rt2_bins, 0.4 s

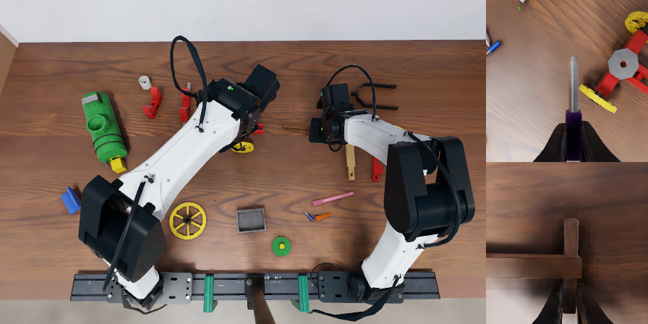R 420 -207 17, 35 -4 -94, -11 -99 0, 7. L 349 67 171, 29 17 -94, 57 -82 2, 9. Camera 56 27 794, 34 0 -94, 0 -100 0

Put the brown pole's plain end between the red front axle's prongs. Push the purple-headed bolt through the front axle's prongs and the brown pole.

0 127 128 126 128 128 128 255 125 100 97 131 124 81 255
